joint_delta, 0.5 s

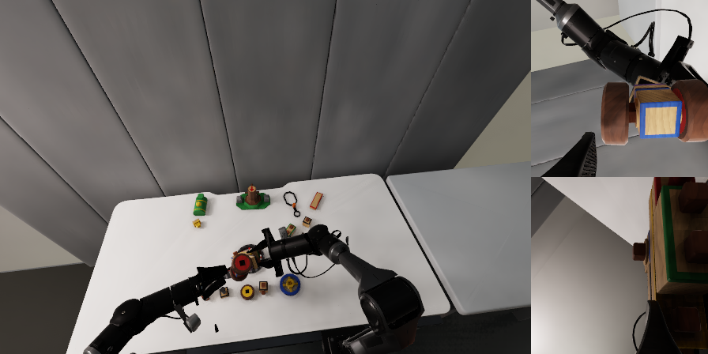R joints 17 90 -49 77 59 27, 256 -19 242, 6 88 -48, -83 -22 -51, 31. L joints -27 46 -26 81 -40 31, 171 62 336, 37 -92 -15, 10 20 -98, 99. Camera -75 -47 1007, 65 -4 -76, -9 -100 -3

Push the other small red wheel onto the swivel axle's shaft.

R500501502501500498469 L431553475428548583501
